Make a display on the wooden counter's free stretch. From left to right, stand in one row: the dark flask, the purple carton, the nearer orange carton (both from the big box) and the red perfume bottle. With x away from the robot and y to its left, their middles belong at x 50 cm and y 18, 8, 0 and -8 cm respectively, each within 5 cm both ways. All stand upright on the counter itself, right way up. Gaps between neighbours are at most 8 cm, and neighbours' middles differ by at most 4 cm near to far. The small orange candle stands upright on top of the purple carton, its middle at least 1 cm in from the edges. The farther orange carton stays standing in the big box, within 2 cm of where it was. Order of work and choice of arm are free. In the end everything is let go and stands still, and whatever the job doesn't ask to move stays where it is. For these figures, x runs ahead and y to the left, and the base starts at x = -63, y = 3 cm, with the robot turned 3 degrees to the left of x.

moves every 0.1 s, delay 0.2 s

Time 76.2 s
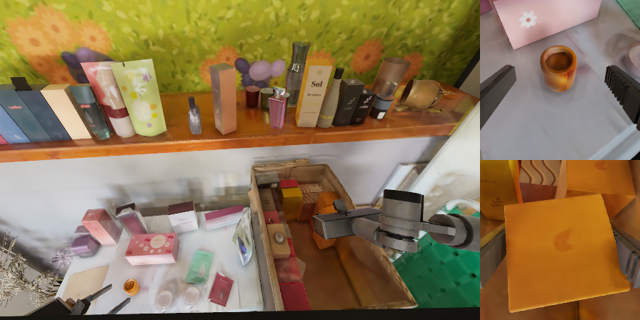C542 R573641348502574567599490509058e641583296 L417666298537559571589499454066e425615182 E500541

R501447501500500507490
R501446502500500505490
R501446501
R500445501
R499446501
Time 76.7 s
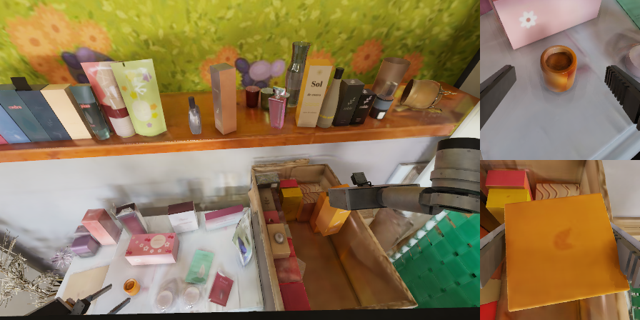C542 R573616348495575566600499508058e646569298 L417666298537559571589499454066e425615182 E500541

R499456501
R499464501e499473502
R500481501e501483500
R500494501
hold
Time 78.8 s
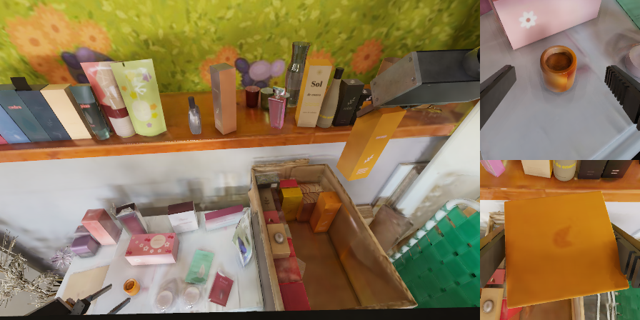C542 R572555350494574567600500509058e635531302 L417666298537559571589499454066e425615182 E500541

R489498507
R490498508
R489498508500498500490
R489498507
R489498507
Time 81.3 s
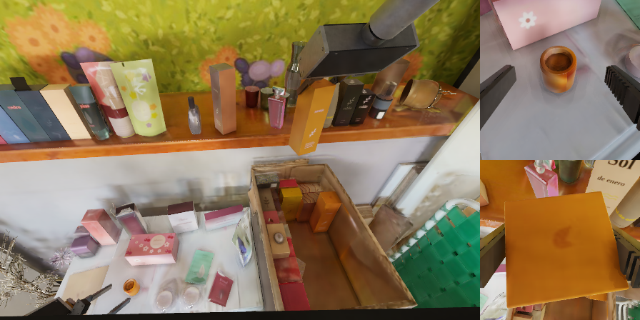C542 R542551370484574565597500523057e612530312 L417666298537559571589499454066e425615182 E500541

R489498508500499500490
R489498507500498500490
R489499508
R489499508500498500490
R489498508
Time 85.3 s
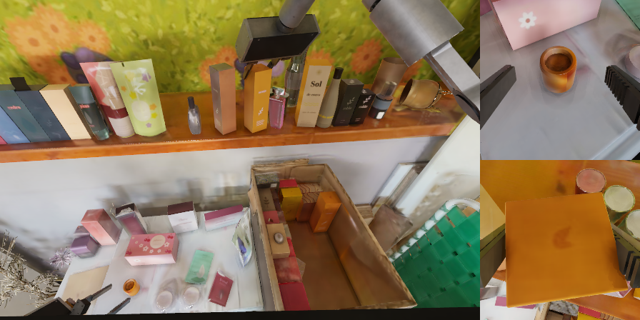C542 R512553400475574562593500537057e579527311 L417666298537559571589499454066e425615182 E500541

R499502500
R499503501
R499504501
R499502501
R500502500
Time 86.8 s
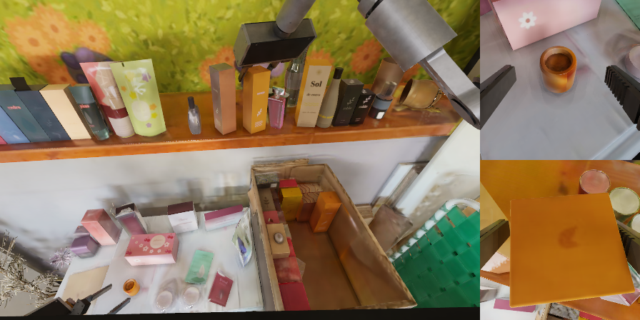C542 R511555401474574562592500538075e579528312 L417666298537559571589499454066e425615182 E500541

hold
hold
R502491493
R505483487
R510474479
R515469474
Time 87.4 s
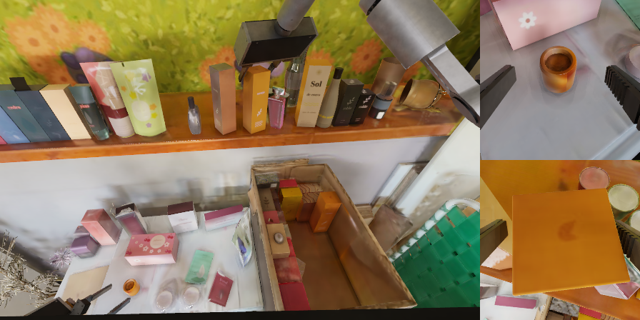C542 R511553399474574562592500539075e580527311 L417666298537559571589499454066e425615182 E500541

R520468472
R525470472
R527472472
R527472471
R527472472
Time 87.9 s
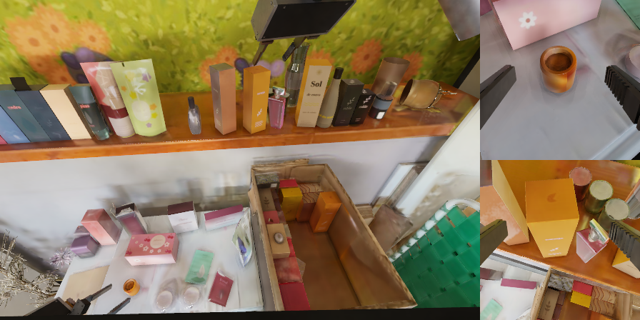C542 R521538385474574562592500538075e590521310 L417666298537559571589499454066e425615182 E500541

R526473473
R521479478
R516483483
R508491491
R502497498
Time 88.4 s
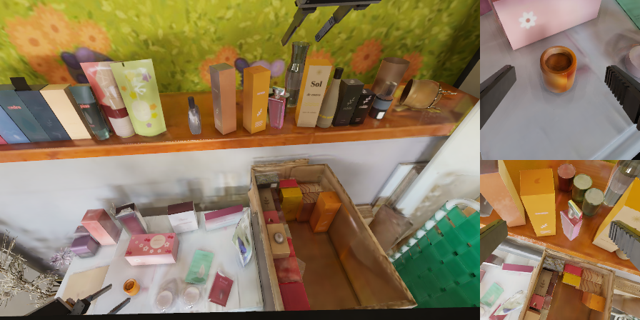C542 R534525371474574562592500538075e600515307 L417666298537559571589499454066e425615182 E500541

hold
hold
L501504503
L503508506
L504509508
L503509508
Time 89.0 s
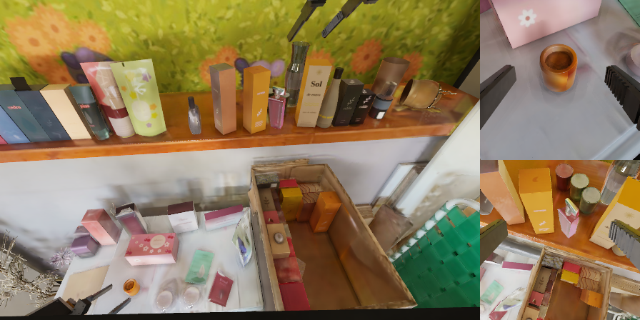C542 R535523370474574562592500538075e601514306 L417667299537559571589499454066e425616183 E500541

L503509508
L503509507
L504509507
L503509507
L503509507
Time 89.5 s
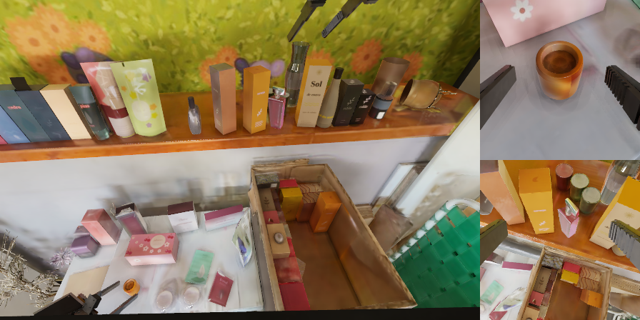C542 R535523370474574562592500538075e601514306 L419673303537559571589499454066e426619187 E500541

L503509507
L502504504500500500460
L501500502500500500460
L500500500500500500460
L500500500500500500460
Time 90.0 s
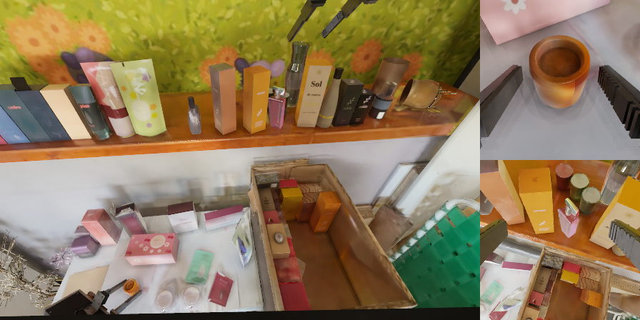C542 R535523370474574562592500538075e601514306 L420676305537559571589499454050e426620189 E500541

L500499500500500500464
L500499500500500500464
L500500500500500500464
L500490500
L500480500
L500474500
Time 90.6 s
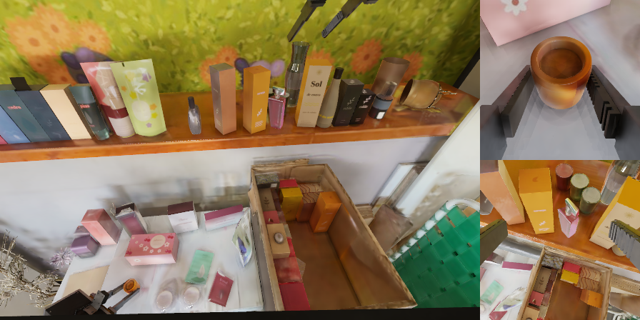C542 R535523370474574562592500538075e601514306 L420674306537559572589500454036e426620189 E500541

L500472500
L500484500
L500496500
hold
hold
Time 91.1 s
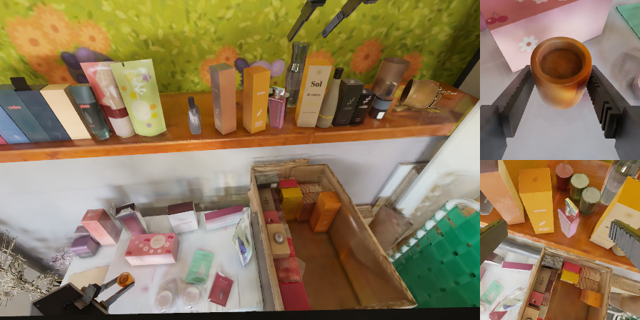C542 R535523370474574562592500538075e601514306 L420664306537559572589500454036e427620190 E500541

L504490506
L508481511
L513468520
L517459526
L519454529
L519453529
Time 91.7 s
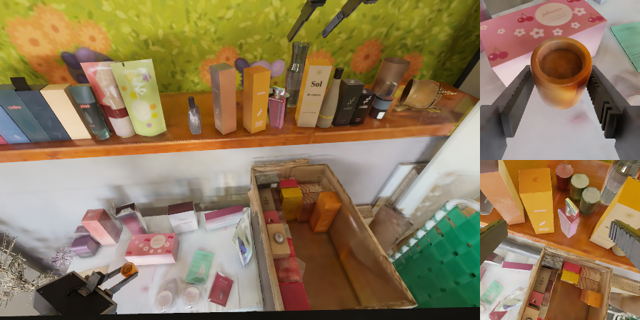C542 R535523370474574562592500538075e601514306 L426653313537560571589499454036e428625199 E500541

L519453529
L519453529
L519453529
L518452529
L518452530
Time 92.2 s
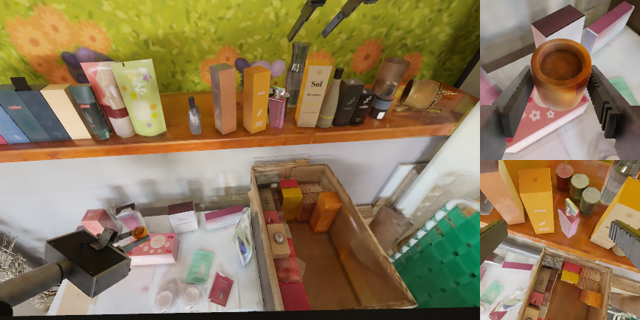C542 R535523370474574562592500538075e601514306 L435631326537560571589499454036e429633227 E500541

L519452530
L520451529
L520451529
L519451529
L519451529
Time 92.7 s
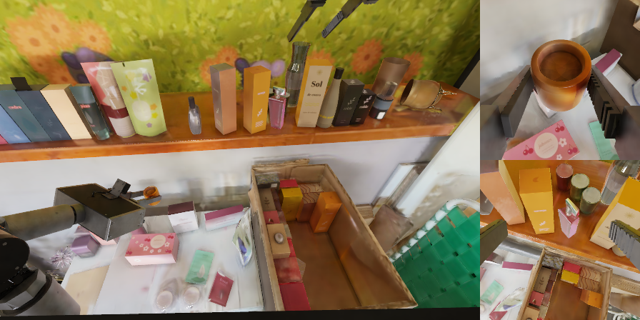C542 R535523370474574562592500538075e601514306 L445607341537560571589499455036e432625268 E500541

L520451529
L520453527
L520452528
L520452528
L520452528e499457528
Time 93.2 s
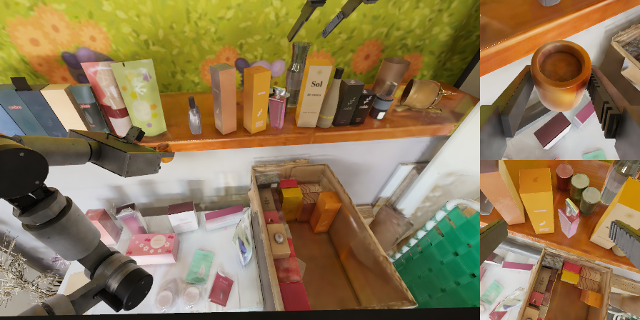C542 R535523370474574562592500538075e601514306 L456581358536560571589500455036e438601295 E500541

L521453528e497457525
L520453528
L521453527
L522453528
L523454528
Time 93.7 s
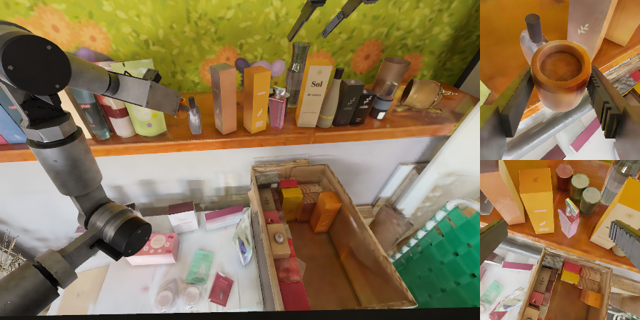C542 R535523370474574562592500538075e601514306 L466559372536560571589500455036e439581306 E500541

L524456528
L526457529
L524464525e496456503
L521470521e495462501
L514481515
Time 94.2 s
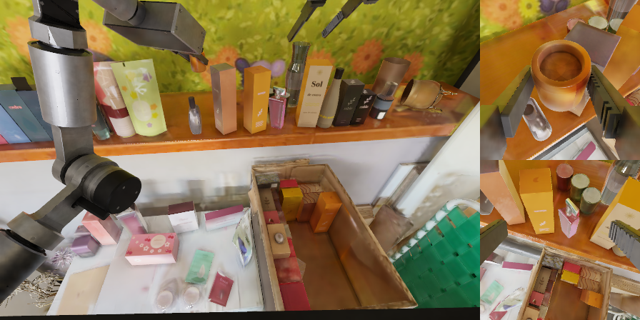C542 R535523370474574562592500538075e602514306 L479537387537560571589499454036e440557311 E500541

L510489509
L509497508
L510501507
L506501504
L504503502
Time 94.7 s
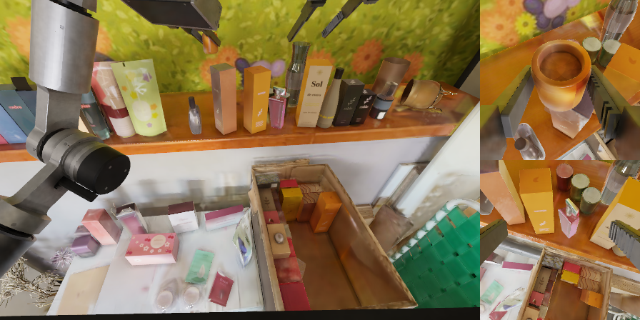C542 R535523370474574562592500538075e602514306 L486531395537560571589499455036e439546310 E500541

L505506502
L505507502
L503507502
L503506502e496505502
L503506501e495505502
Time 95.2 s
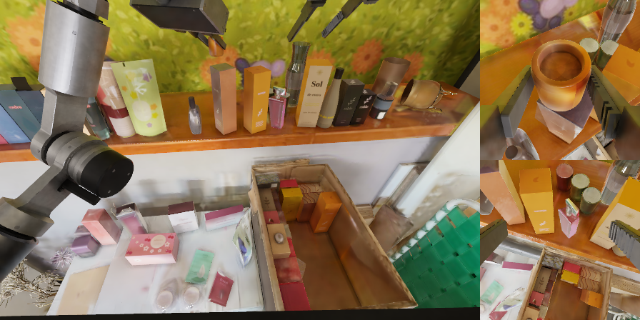C542 R535523370474574562592500538075e602514306 L488533396537560571589499455036e440547310 E500541

L503506501
L501503501
L501502500
L502503501
L502504501
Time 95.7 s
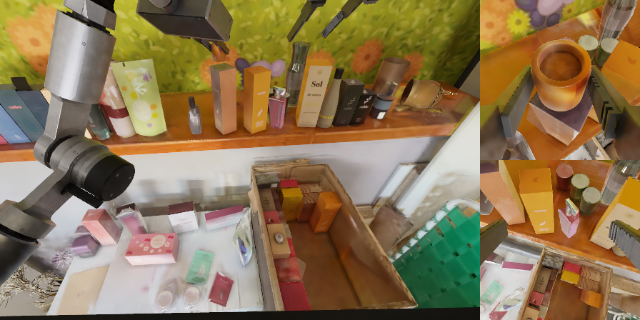C542 R535523370474574562592500538075e602514306 L489536396537560571589500454036e440549310 E500541

L501504501
L501504501
L501504500
L501503500
L501503500e494502502
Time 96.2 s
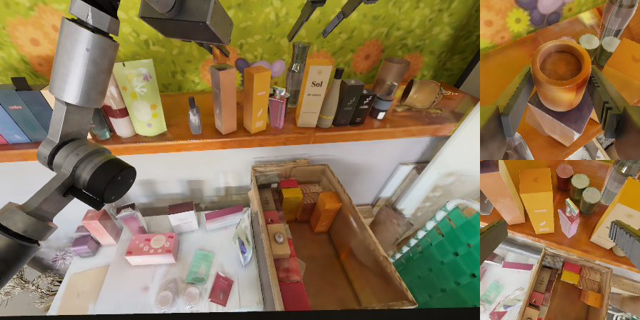C542 R535523370474574562592500538075e602514306 L490538397537560571589499455036e439550310 E500541

L501503500e494503503
L501504500
L500504501
L500503501
L500503500
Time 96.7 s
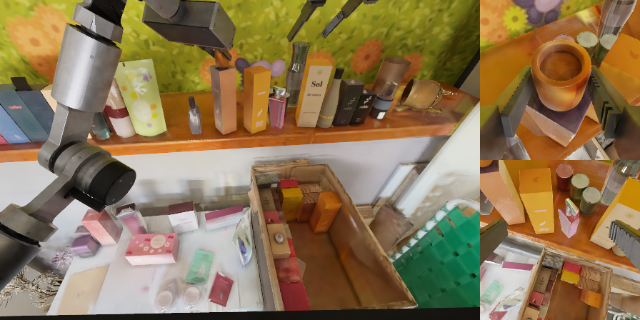C542 R535523370474574562592500538075e602514306 L491540396537560571589500454036e439551311 E500541

L500503500
hold
hold
hold
hold
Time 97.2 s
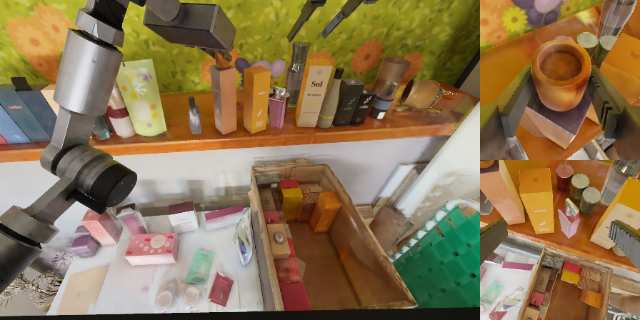C542 R535523370474574562592500538075e602514306 L491540397537559572589499454036e439553311 E500541

L500500500500500500519
L500500500500500500519
L500500500500500500517
hold
hold
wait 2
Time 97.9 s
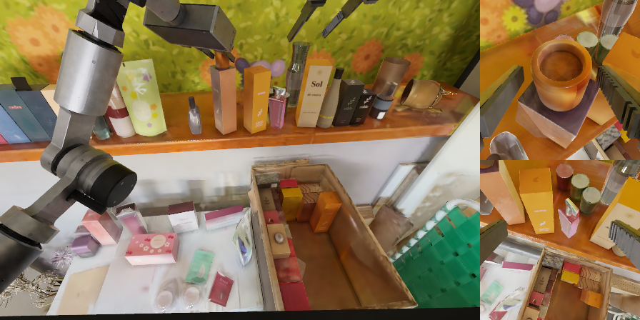C542 R535523370474574562592500538075e602514306 L491540397537559572589499454054e439552311 E500541

L496490493
L493481486
L490471476
L487466468
L488465463
L490468460
L493475467
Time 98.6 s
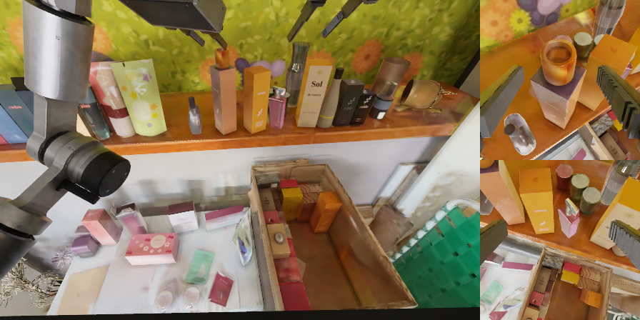C542 R535523370474574562592500538075e601514306 L485527383537560571589500455054e438545310 E500541

L494481475
L497490486
L500496496
hold
hold
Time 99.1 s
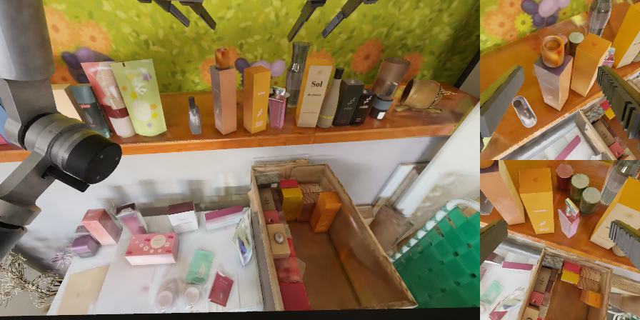C542 R535523370474574562592500538075e601514306 L482518372536559572589500455054e438539309 E500541

hold
hold
hold
hold
hold
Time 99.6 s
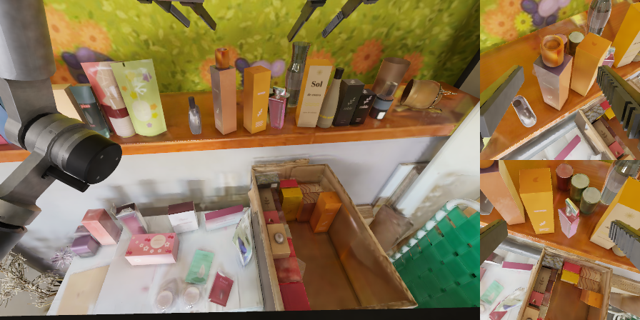C542 R535523370474574562592500538075e602514306 L482518372536559572589500455054e438539309 E500541

hold
hold
hold
hold
hold
